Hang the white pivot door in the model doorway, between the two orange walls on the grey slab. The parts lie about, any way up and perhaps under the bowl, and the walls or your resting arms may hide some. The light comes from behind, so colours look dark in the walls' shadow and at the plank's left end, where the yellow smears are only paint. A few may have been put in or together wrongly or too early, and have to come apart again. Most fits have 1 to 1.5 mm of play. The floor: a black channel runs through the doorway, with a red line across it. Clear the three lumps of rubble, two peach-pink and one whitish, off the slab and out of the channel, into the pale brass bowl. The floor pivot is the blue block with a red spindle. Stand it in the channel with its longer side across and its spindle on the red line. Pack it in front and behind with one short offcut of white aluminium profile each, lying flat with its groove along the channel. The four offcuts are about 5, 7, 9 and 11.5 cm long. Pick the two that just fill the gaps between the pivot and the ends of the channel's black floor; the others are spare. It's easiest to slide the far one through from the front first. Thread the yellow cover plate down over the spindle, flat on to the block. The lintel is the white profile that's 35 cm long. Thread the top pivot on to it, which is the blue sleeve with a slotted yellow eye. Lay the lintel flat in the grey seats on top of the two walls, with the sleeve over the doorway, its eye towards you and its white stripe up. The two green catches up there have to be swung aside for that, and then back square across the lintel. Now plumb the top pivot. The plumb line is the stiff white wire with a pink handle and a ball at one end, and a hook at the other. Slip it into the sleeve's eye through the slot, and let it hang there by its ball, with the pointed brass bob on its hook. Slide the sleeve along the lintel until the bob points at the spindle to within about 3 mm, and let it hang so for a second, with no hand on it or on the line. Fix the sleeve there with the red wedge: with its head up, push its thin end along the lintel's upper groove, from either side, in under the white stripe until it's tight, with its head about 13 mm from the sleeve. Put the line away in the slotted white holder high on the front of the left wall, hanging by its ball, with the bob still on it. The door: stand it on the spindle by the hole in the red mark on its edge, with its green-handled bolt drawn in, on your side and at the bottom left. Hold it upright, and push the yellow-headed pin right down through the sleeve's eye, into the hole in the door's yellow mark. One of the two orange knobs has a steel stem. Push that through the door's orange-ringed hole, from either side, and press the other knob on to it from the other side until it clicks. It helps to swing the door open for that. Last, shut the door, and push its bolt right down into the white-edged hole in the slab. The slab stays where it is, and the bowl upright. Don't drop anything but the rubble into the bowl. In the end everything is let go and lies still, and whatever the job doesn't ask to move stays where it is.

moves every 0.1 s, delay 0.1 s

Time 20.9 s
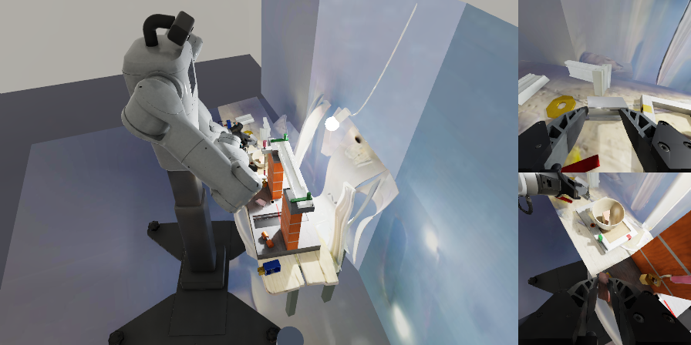C544 R485740497521588542594493467017e485655398 L492760582572550548555500417048e407660569

R515492569502503496490
R526494564502505495490e495514555
R530495563503505496490e493509554
R533509554503505497490
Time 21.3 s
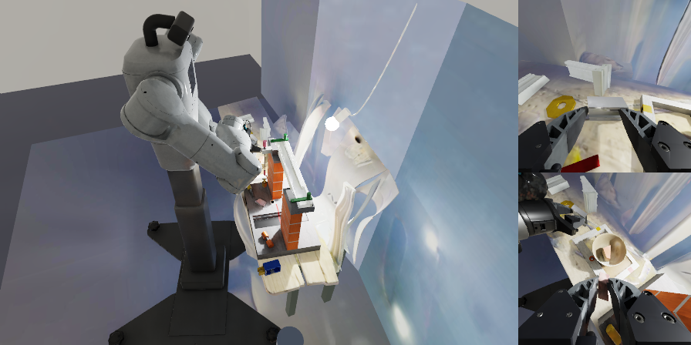C544 R493738524528586543592488463017e485661421 L492760582572550548555500417048e407660569

R536520547503505497490
R531530528501503498490
R523532515500502498490
R512521505499501499514
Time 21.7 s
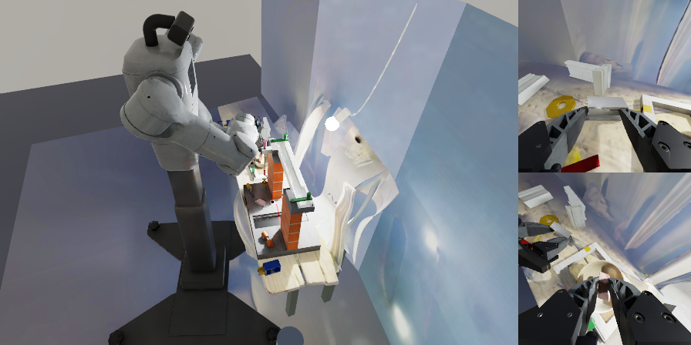C544 R506746540533583545590487458017e482662438 L492760582572550548555500417048e407660569

R502507502499500500513
R500499502500500500510
hold
hold
